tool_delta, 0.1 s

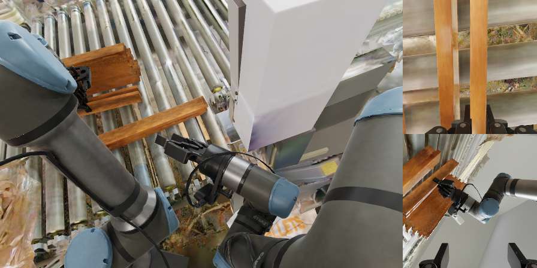R -151 501 281, -86 0 51, -29 -82 -49, 70. L -545 702 555, 0 100 0, 24 0 -97, 16. Camera 743, -11 86 49, 99 13 0

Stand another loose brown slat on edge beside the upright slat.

R500500500500500500501 L500500502500500500487
